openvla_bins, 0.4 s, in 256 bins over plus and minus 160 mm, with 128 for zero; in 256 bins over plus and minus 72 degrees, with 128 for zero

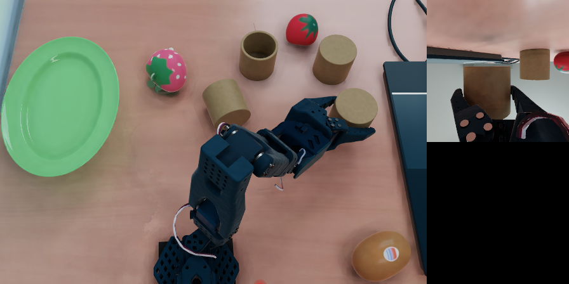R 186 -47 681, 66 -43 62, -71 -64 31, 59. Camera 650, 0 -45 -89

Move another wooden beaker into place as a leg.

134 165 137 127 133 141 84
